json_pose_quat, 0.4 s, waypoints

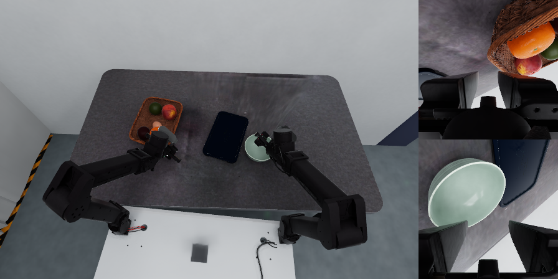R 340 -229 116, 68 19 -71, 37 74 56, 55. L 334 168 94, 73 -16 -67, 49 80 35, 28. Camera -170 -16 946, 53 2 -85, 5 -100 1
{"right": {"position": [0.340, -0.229, 0.116], "rotation": [0.317, 0.290, 0.877, 0.213], "gripper": 0.055}, "left": {"position": [0.334, 0.168, 0.094], "rotation": [0.405, 0.314, 0.857, 0.056], "gripper": 0.028}}

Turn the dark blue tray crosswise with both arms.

{"right": {"position": [0.371, -0.220, 0.110], "rotation": [0.215, 0.430, 0.853, 0.204], "gripper": 0.043}, "left": {"position": [0.367, 0.131, 0.089], "rotation": [0.336, 0.437, 0.830, 0.084], "gripper": 0.008}}
